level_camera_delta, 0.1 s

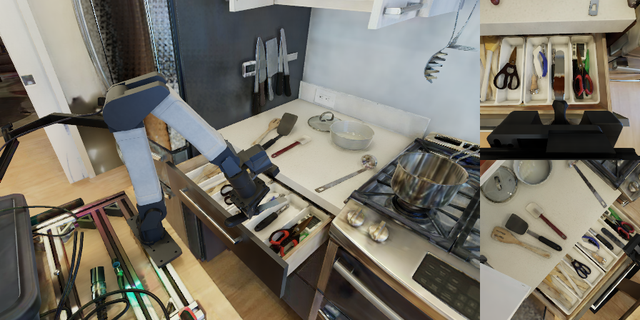R 15 600 580, 33 89 30, 65 2 -76, 23. Camera 601, 0 57 82, 100 1 0

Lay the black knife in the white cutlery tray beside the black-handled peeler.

R535520527503498495477
